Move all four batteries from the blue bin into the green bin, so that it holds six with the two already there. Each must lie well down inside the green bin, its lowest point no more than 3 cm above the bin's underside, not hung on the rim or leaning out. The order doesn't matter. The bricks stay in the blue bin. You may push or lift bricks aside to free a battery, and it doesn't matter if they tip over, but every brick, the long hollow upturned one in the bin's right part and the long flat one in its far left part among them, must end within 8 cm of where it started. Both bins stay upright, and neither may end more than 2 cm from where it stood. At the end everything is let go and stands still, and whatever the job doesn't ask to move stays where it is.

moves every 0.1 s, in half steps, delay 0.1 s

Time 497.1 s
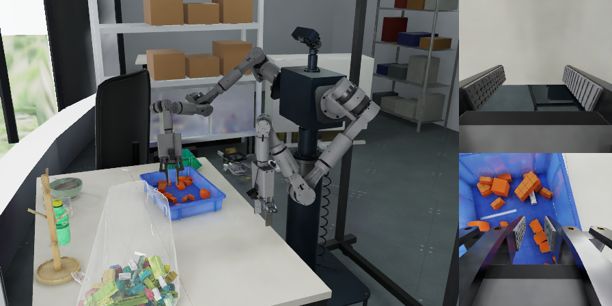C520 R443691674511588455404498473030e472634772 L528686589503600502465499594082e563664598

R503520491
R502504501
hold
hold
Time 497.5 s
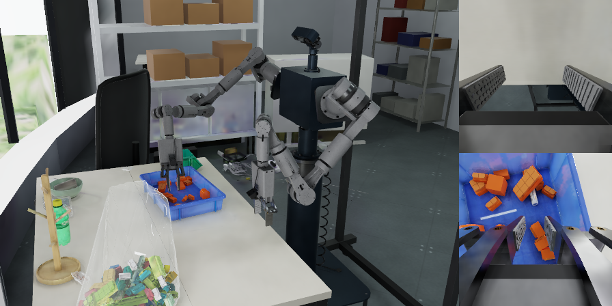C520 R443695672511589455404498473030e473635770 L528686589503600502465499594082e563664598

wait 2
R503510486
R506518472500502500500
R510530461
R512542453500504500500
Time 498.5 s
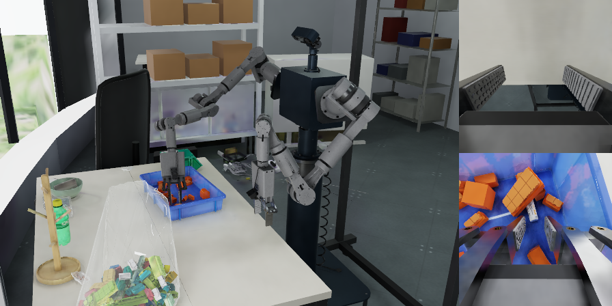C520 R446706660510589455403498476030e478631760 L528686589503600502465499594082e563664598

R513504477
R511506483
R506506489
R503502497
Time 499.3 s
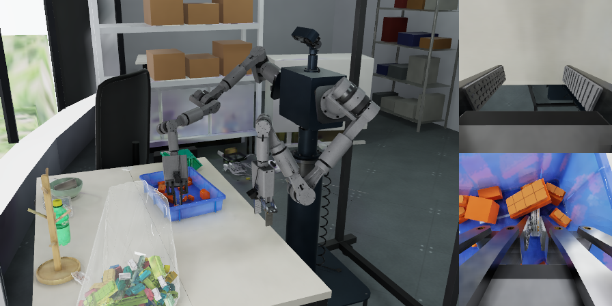C520 R449706654511588454403498475013e480626754 L528686589503600502465499594082e563664598

R500502500500500500488
R498500499500500500488
hold
hold
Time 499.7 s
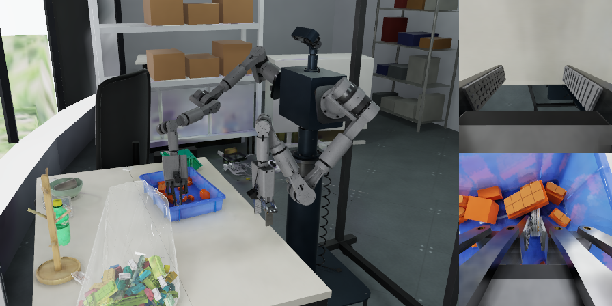C520 R449706654511588454403499475013e480626754 L528686589503600502465499594082e563664598

hold
hold
R497492514
R495484526
R492452527
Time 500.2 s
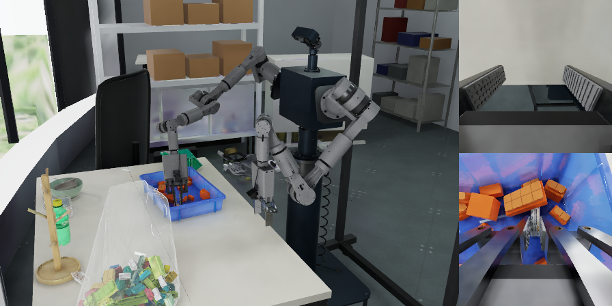C520 R449705656511588454403498474013e479627757 L528686589503600502465499594082e563664598

R494420523
R492404535
R490400552
R485432584499498502490
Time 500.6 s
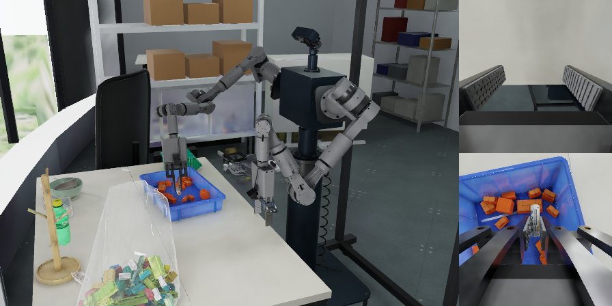C520 R448688664511588455403499474013e473630766 L528686589503600502465499594082e563664598

R482464610497496501490
R479488622500498500490
R479504629503498499490
R480502627500496500490
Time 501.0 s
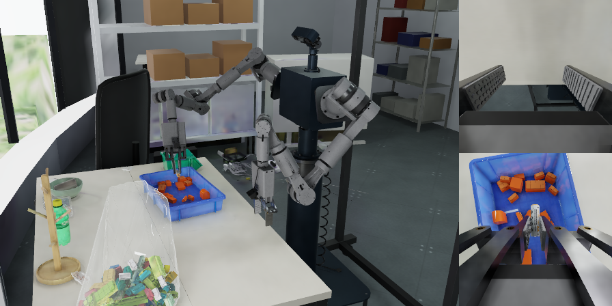C520 R446681687512588455404499471013e467635785 L528686589503600502465499594082e563664598

R482504627
R481504629502498501490
R483504630503496499490
R482502627e509518594
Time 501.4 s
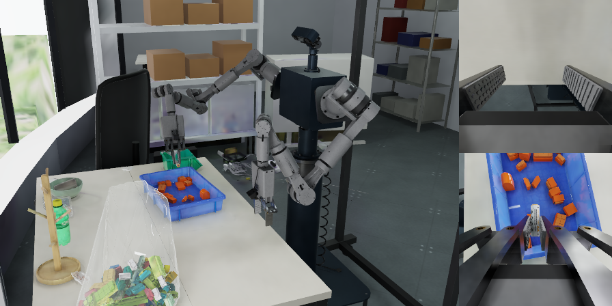C520 R443681715514588455405500468013e464640807 L528686589503600502465499594082e563664598

R481502629500498500490e513516594
R484502626500496500490
R484504628
R483506617501498498490
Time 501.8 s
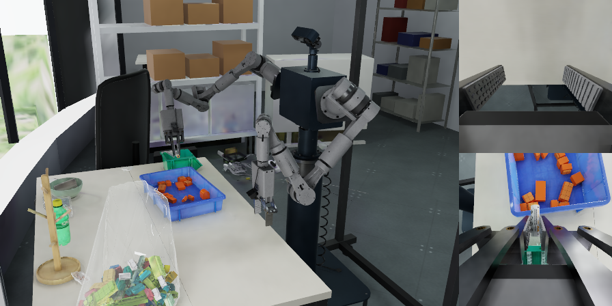C520 R439681742516588456406500465013e466642828 L528686589503600502465499594082e563664598

R487510608
R492518569
R495526537
R499514515
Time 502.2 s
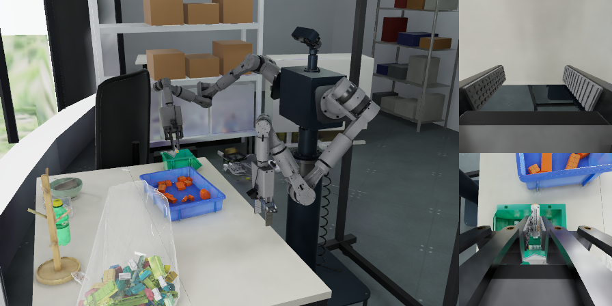C520 R437683761517588456406500465013e470642842 L528686589503600502465499594082e563664598

R499502504
hold
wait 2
R499514502
R501528504
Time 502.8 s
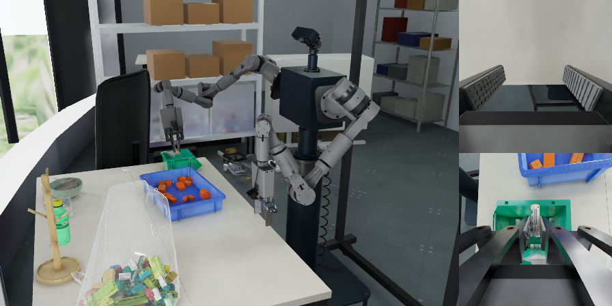C520 R437685762517588456407501464013e471643844 L528686589503600502465499594082e563664598

R501550503
R501568503
R503558503
R504544501
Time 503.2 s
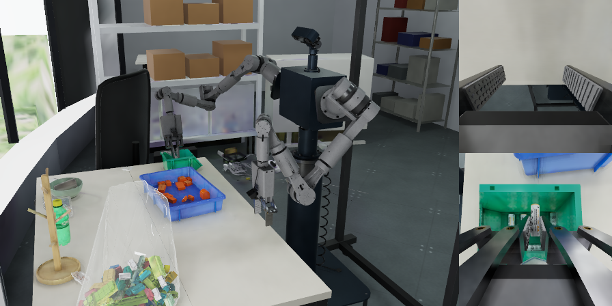C520 R436696763517588456407500464013e475646844 L528686589503600502465499594082e563664598

R503530499
R502520501
R500510500500500500514
R500504500500500500514
